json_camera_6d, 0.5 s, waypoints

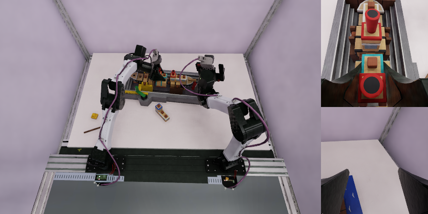R 295 -210 931, 48 -79 39, 81 22 -55, 85. L 22 -179 1030, 95 25 17, -13 84 -53, 31. Camera 935, -2 -48 -88
{"right": {"position": [0.295, -0.210, 0.931], "rotation": [-0.344, -0.576, -0.741, 0.805, 0.225, -0.549], "gripper": 0.085}, "left": {"position": [0.022, -0.179, 1.030], "rotation": [0.271, -0.485, -0.831, -0.125, 0.839, -0.530], "gripper": 0.031}}

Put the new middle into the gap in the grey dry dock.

{"right": {"position": [0.295, -0.210, 0.931], "rotation": [-0.345, -0.577, -0.741, 0.805, 0.225, -0.550], "gripper": 0.086}, "left": {"position": [0.021, -0.181, 1.031], "rotation": [0.247, -0.439, -0.864, -0.125, 0.870, -0.478], "gripper": 0.000}}
